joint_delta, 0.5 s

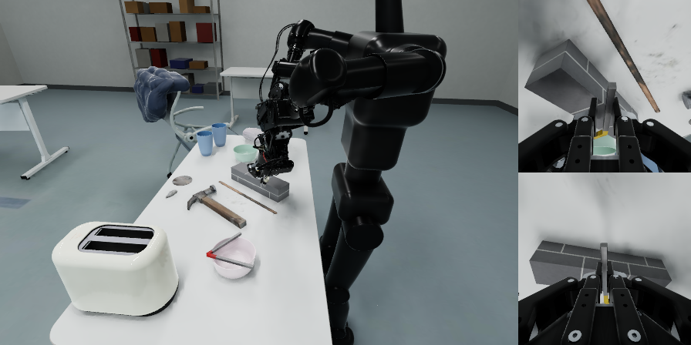R joints 96 -20 -39 94 -78 18 0, 337 -88 98, 16 34 -93, -90 43 0, 8. L joints -81 28 21 -93 -84 23 2, 346 72 92, 18 -44 -88, 93 36 1, 19. Camera 283 904 572, 8 -87 -48, -100 -10 0

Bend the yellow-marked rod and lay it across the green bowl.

R467528578509704514292492 L540459434475325524278499
